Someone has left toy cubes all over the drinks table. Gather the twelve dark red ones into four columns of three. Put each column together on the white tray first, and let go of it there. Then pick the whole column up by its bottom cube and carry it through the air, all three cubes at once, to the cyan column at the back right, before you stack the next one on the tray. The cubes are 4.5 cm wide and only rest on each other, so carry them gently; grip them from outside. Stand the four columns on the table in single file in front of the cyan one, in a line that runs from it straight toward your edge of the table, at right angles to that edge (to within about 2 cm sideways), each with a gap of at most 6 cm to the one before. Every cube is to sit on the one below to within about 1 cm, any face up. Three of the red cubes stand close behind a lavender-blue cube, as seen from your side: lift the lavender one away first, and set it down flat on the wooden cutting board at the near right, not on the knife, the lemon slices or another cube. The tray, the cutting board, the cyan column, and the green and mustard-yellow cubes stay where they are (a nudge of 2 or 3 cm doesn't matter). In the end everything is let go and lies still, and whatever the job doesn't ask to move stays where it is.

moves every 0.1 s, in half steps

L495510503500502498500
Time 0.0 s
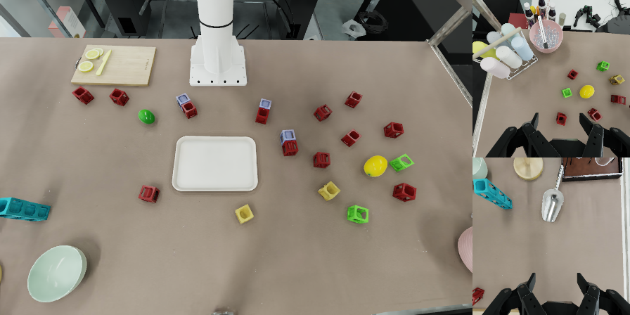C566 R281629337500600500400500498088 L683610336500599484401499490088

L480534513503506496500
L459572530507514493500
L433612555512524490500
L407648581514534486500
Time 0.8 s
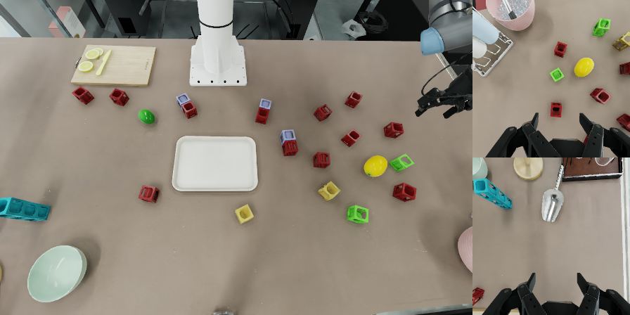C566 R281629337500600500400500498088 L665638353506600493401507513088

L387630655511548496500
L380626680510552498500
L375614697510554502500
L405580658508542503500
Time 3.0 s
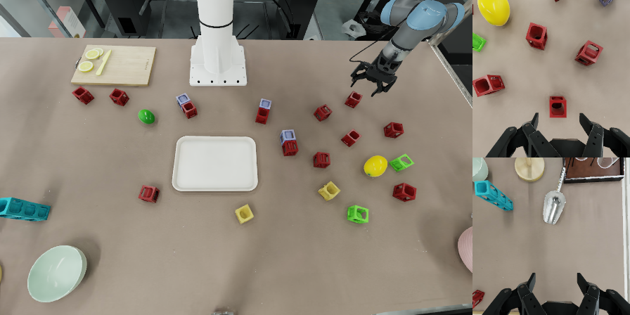C566 R285629332499600501400499498088 L636662401500600500416500555088

R712534306497492520500
R687530336498494516500
R756542320494492515500
R702532371496494512500
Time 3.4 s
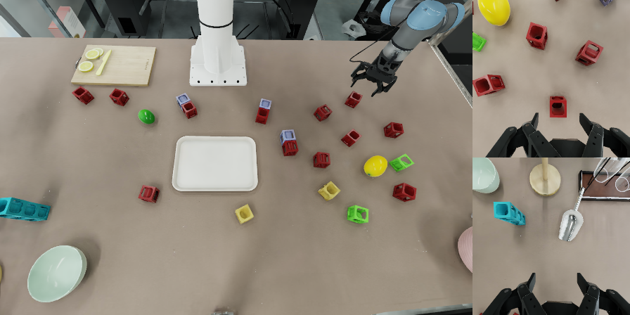C566 R308633311491600499401491495088 L636662401500600500416500555088

R785544357492492511500
R728534395493494507500
R824548389489492506500
R759538420491494505500
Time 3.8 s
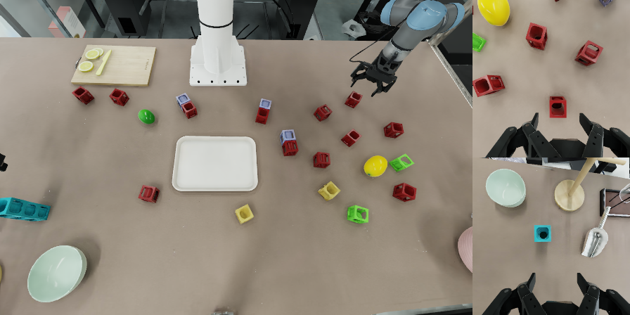C566 R339638296487599496401487492088 L636662401500600500416500555088

R698528445493496503500
R784536452490496498500
R725528469492496499500
R847536480489496494500
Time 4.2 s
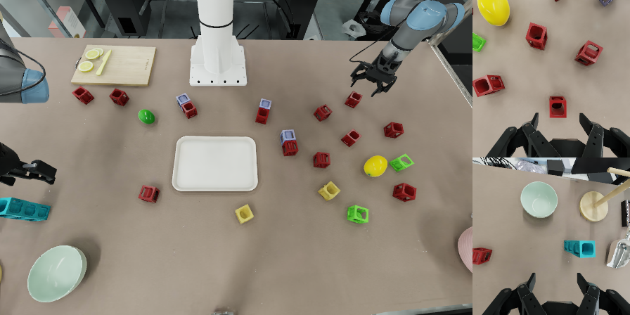C566 R369642290487599492401486491088 L636662401500600500417500555088

R781526490491496495500
R717520499493498495500
R792520522491498493500
R727514522493498493500
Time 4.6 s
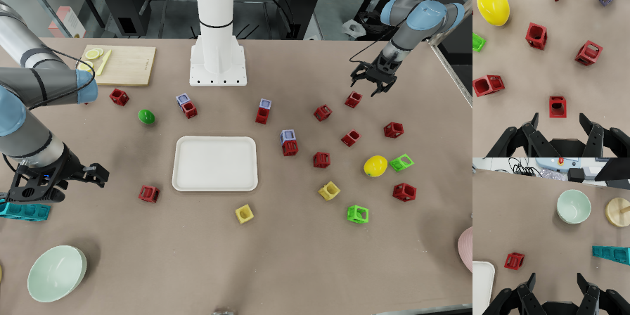C566 R401645289489599488401488490088 L636662401500600500417500555088

R826512552492498489500
R758508547494498489500
R816502576494500485500
R739500565496500489500
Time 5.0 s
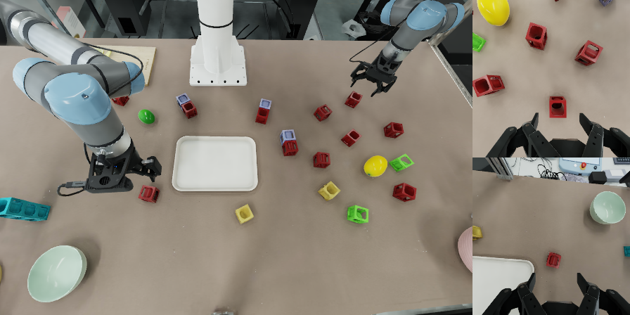C566 R435646295494599485401492490088 L636662401500600500417500555088

R768492585494500485500
R698492569496500489500
R699488577496500487500
R664488567498500490500
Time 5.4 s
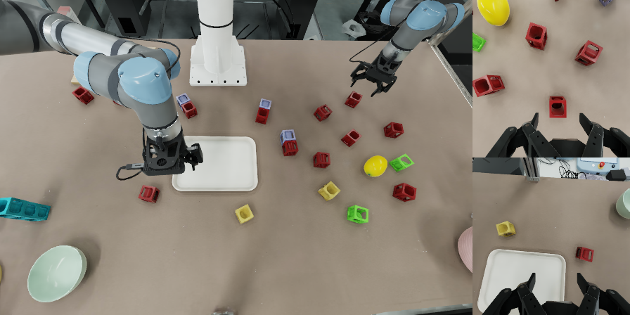C566 R462645304499599484401497490088 L636662401500600500417500555088

R620490551499500492500
R578492532
R544496519
R523498510
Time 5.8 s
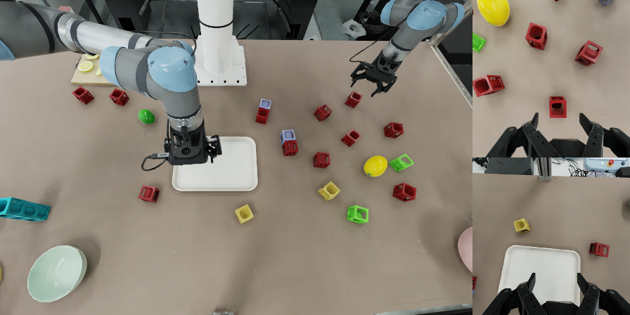C566 R473644308502599483401500490088 L636662401500600500417500555088

R512498504
R506498503
R504500501
hold
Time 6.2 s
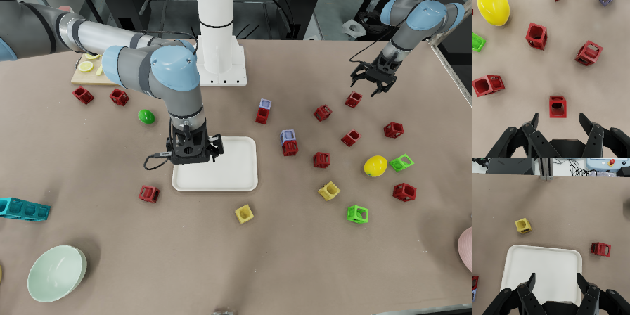C566 R474644309502599483401500490088 L636662401500600500417500555088

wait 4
R512504502
R549520509
R604540524498500502500
R667560544496498501500
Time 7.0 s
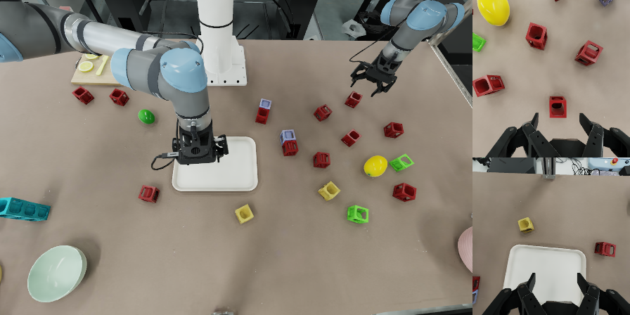C566 R480646310502599483401500490088 L636662401500600500417500555088

R728574571493498503500
R693562564494498501500
R723562589494498501500
R745560616494496499500
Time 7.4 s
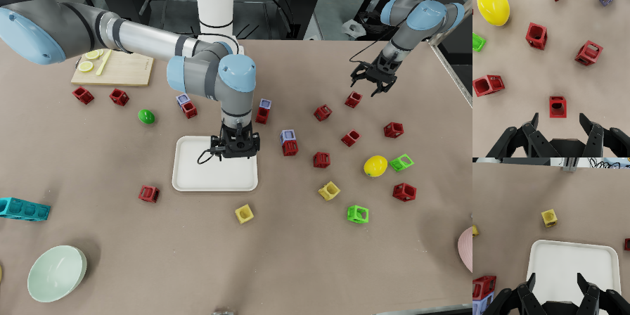C566 R505655318501598481401499489088 L636662401500600500417500555088

R697546599
R718540626494496499500
R719530643494498499500
R672522617
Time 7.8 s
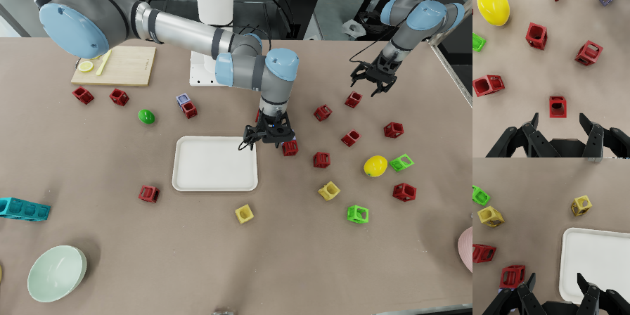C566 R531660332502598478401499488088 L636662401500600500417500555088

R671514627494498497500
R650506620
R622502601
R586500574
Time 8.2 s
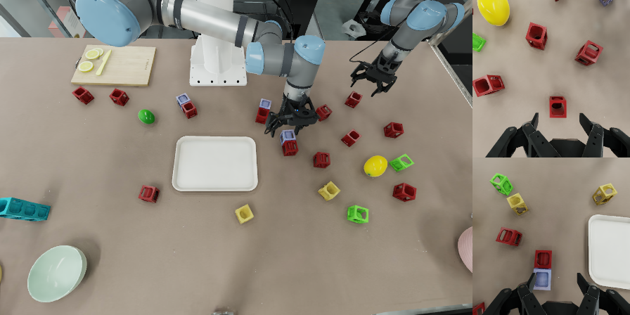C566 R549662346503597477401499487088 L636662401500600500417500555088

R552498546
R527498524
R512498512
R507498505
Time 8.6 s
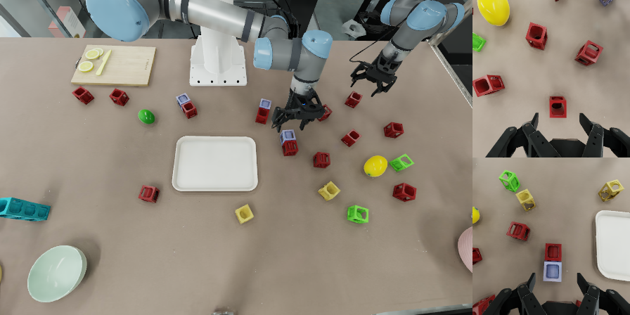C566 R554662350503597476401500487088 L636662401500600500417500555088

R504498503
hold
hold
hold
hold
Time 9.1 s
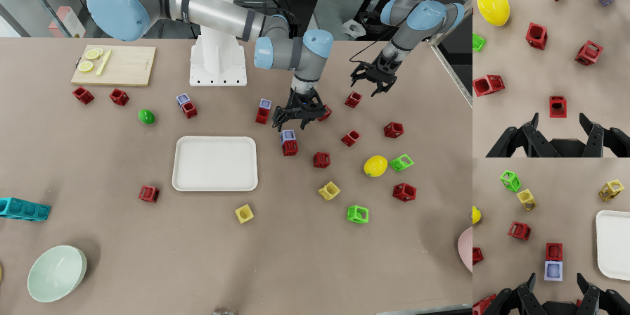C566 R554662350503597476401500487088 L636662401500600500417500555088

R502510498500504500484 L500508502500500500484
R507518497500506500484 L500518502500500500484
R509528497500508500484 L500528502500498500484
R510532498500508500490 L498534500
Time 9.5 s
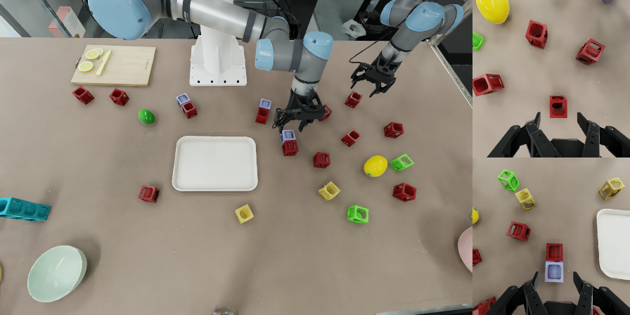C566 R555663350502597476401500489074 L636663402500600500416500555076

R508536499500508500500 L496538499500498500492
R504538499 L496540499
R502540500 L496542499
R500540500 L496542499
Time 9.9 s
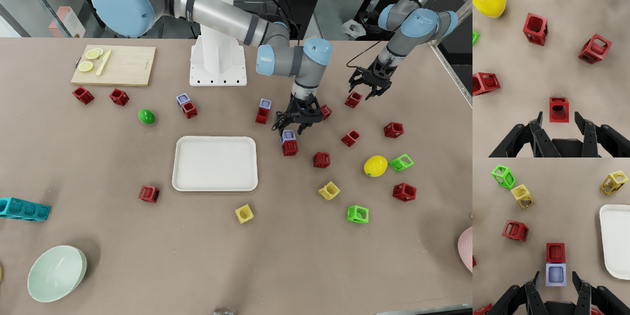C566 R556668350502597476400500491072 L636668402500600500416500554072

R500540500 L496542499
R500540500 L496542499
R500538500500500500488 L496538499500500500488
R500534500500500500488 L496536499500500500488
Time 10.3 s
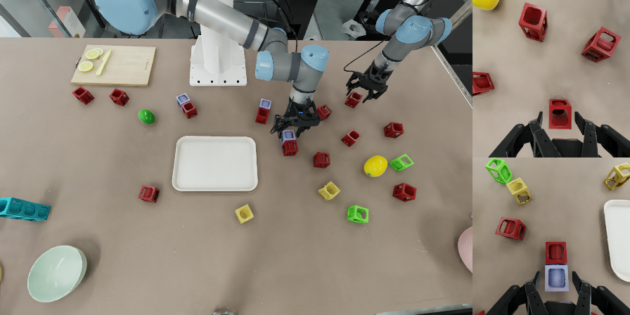C566 R556672350502597476400500492072 L636673402500600500416500554072

R500522500500500500488 L496524499500500500488
R500512500 L496512499
R500504500500500500460 L496506499500500502460
R500502500500500500460 L496502499500500502460
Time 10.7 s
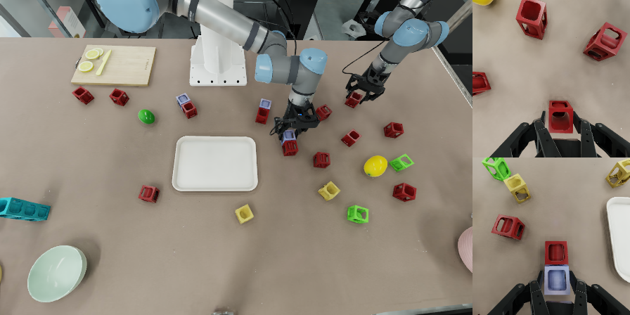C566 R556674350502597476400500492060 L636675402500600500416500554060

R500500500500500500460 L496502499500500502460
R500500500500500500460 L496500499500500500460
R500500500500500500460 L498500500500500500460
R500502500500500500460 L498500500500500500460
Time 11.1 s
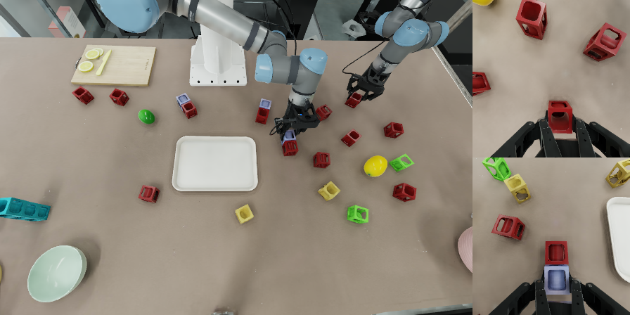C566 R556674350502597476400500492045 L636675402500600500416500554046

R500502500500500500460 L498500500500500500460
R500502500500500500460 L498500500500500500460
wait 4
R498492500 L498490500
R498484500 L498478500
R498476502 L498468500
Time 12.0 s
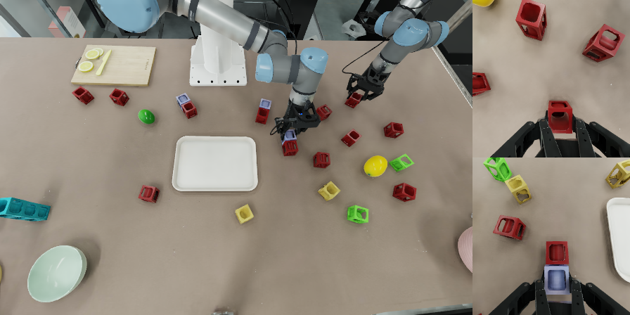C566 R556673350502597476400500492045 L635674402500600500416500554046

R496472499 L502460500
R496470499 L502456500
R496468497 L502454500
R497466495 L502452500
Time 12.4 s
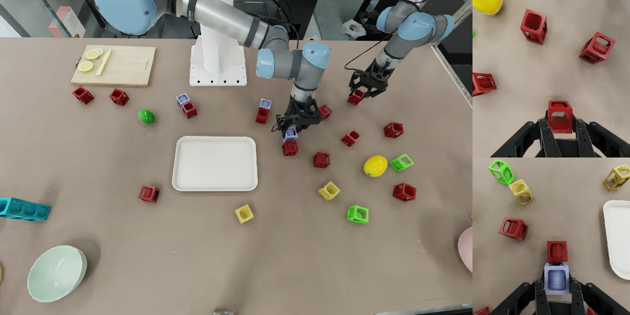C566 R556670351502597476400500492045 L635669402500600500416500554046

R495466495 L502452500
R495464495 L502452500
R495466495 L502452500
R495466495 L502452500
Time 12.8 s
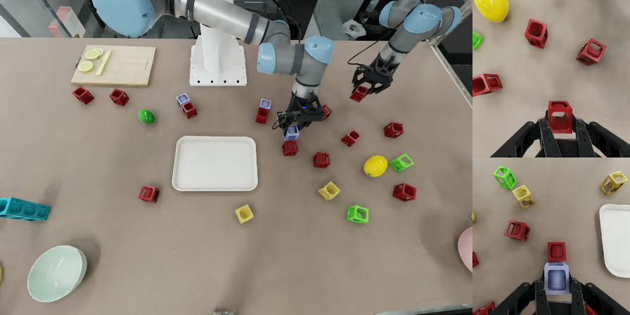C566 R556666351502597476400500492045 L635663402500600500416500554046

R495466495 L502452500
R495466495 L502452500
R497464495 L502452500
R497464495 L502452502
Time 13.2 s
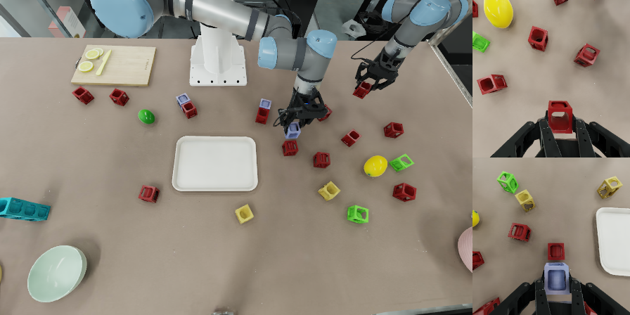C566 R556661351502597476400500492045 L635658402500600500416500554046

R497464495 L502452502
R495466495 L502452502
R495466495 L502452500
R495474495 L502464500
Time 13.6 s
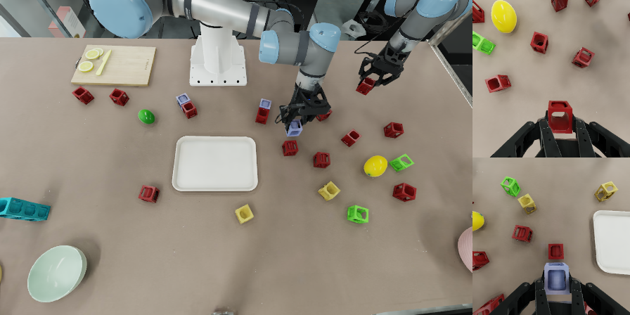C566 R556657351502597476400500492045 L635652402500600500416500554046

R495482495 L502474500
R495490493 L502484500
R497496493 L502492500
R497498495 L502496502
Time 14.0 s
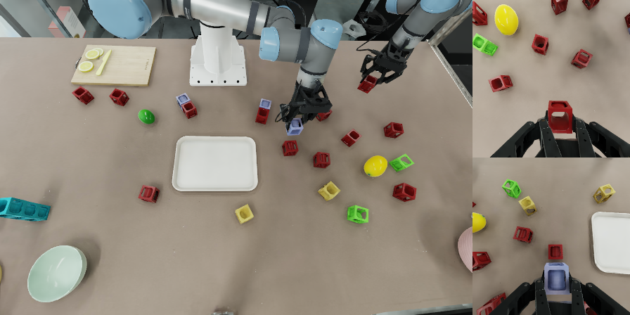C566 R556655350502597476400500492045 L636650402500600500416500554046

R497500495
hold
hold
hold
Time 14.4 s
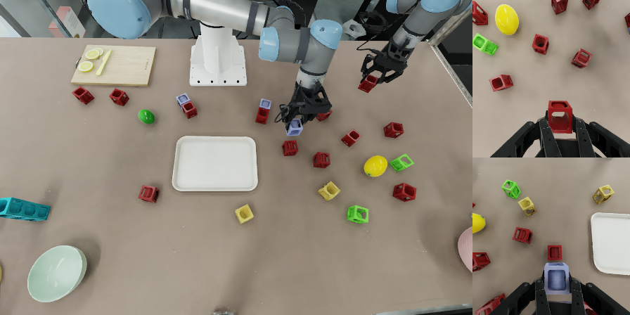C566 R556655350502597476400500492045 L636650402500600500416500554046

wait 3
R498502502
R490504500
R474508500
R456508497
R434510496
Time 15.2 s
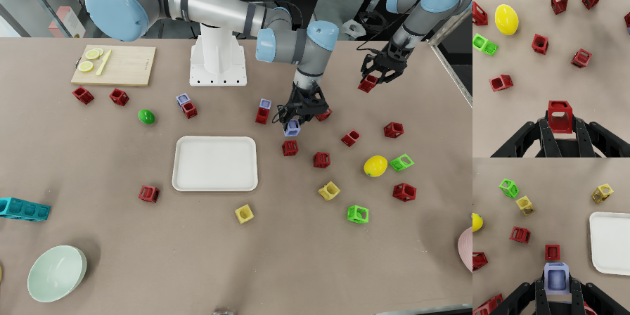C566 R553656350502597476400500492045 L636650402500600500416500554046

R410510494
R387508495
R365506496500502500490
R344500499
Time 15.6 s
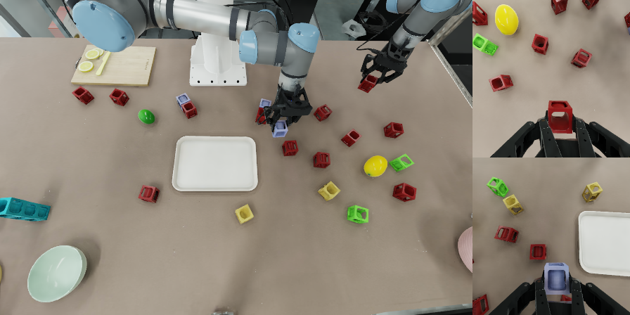C566 R541658349502597476400500492045 L636650402500600500416500554046

R324492502
R305482507500504500490
R288470512
R272456520
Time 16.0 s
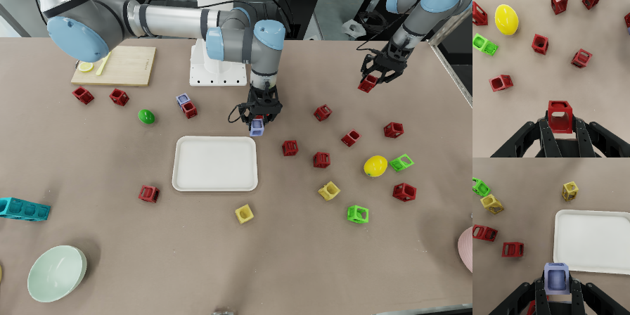C566 R518656350501597476400500493045 L636650402500600500416500554046

R259442526500504500490
R252428533
R308440527
R307430533
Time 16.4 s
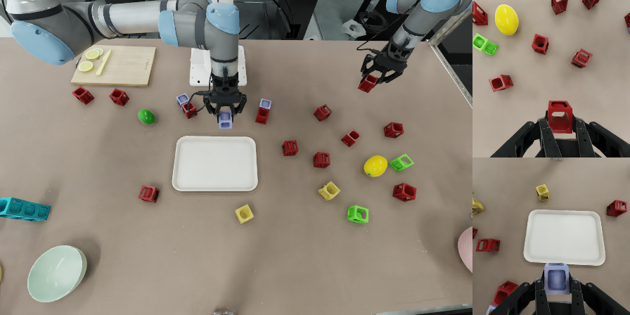C566 R491650353501597476400500495045 L636650402500600500416500554046

R302420537500504500490
R287404544
R276392551
R277382557
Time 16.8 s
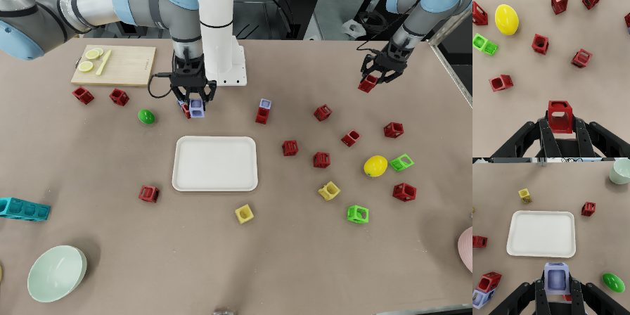C566 R466639358501597476400500496045 L636650402500600500416500554046

R285378558500504500490
R299378558
R319382558
R340392553
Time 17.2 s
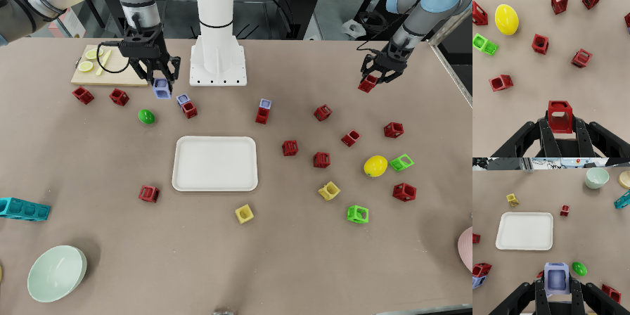C566 R441625364500597476400500497045 L636650402500600500416500554046

R367404547
R395422539
R425442527
R453462517
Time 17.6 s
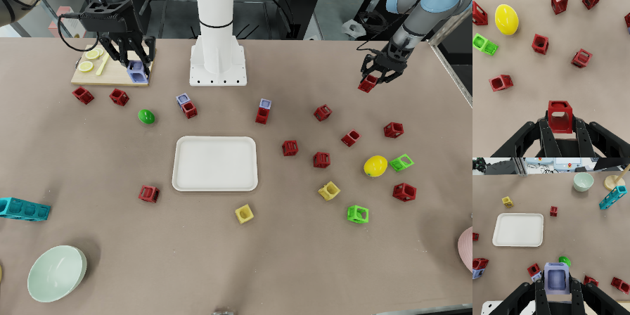C566 R428616369500597476400500497045 L636650402500600500416500554046

R472478510
R485488506
R493492503
R496496501
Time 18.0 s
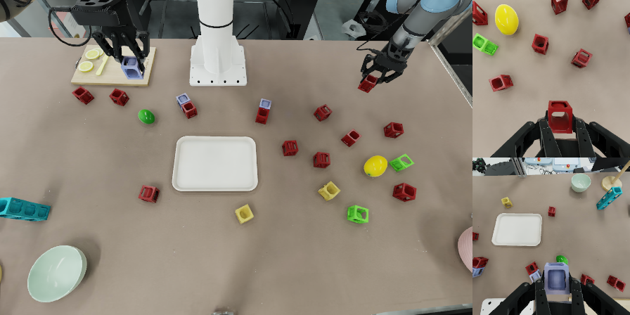C566 R425614370500597476400500497045 L636650402500600500416500554046

R498496502
hold
hold
hold
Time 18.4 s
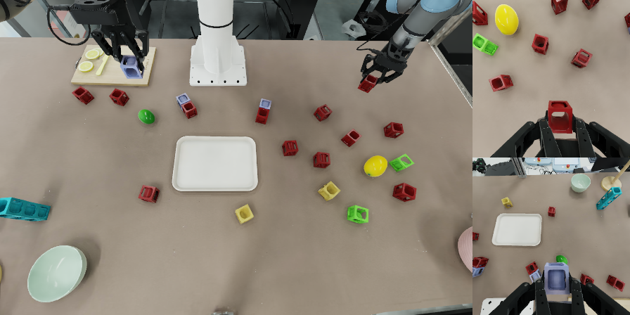C566 R425613370500597476400500497045 L636650402500600500416500554046

R499512506500502500490
R496542526502504502490
R487584559502504502490
R475632597503506507490
R457672639503506507490
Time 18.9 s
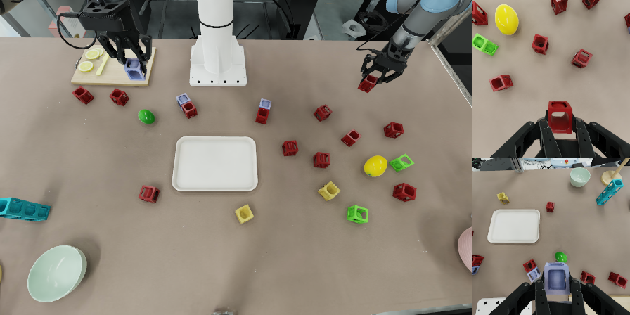C566 R424622376499597477400499499045 L636650402500600500416500554046

R435698676503506507490
R441658647501504506490
R420658664
R403648673498502502490
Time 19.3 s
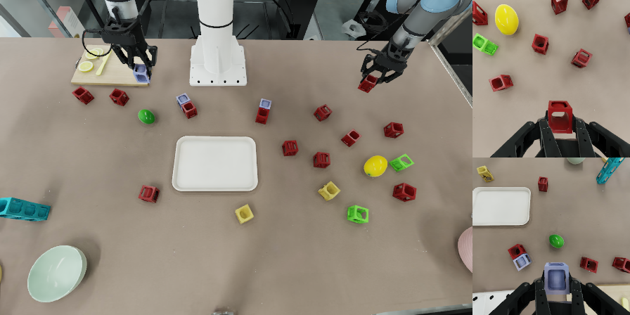C566 R416642395496597478400496501045 L636650402500600500416500554046

R381644686498502498490
R401608649
R394592642499500496490
R394572625499498494490
